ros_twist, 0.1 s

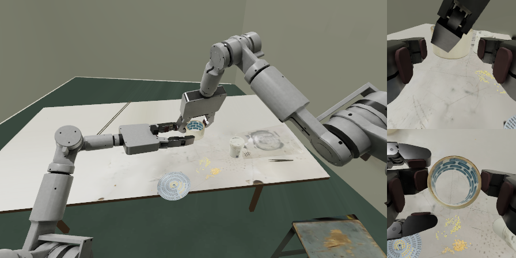R 755 6 125, 47 16 -87, 32 -95 0, 84. L 723 41 119, 47 -85 -26, -88 -48 0, 102. Base. Camera 59 2 660, 79 0 -62, 0 -100 -1

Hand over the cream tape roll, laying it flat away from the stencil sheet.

right_twist: {linear: {x: 0.000, y: 0.000, z: 0.000}, angular: {x: 0.00, y: 0.00, z: 0.00}}
right_gripper: {position: 0.076}
left_twist: {linear: {x: 0.021, y: -0.008, z: -0.014}, angular: {x: 0.00, y: 0.00, z: 0.00}}
left_gripper: {position: 0.102}
cmd_vel: {linear: {x: 0.000, y: 0.000}, angular: {z: 0.00}}
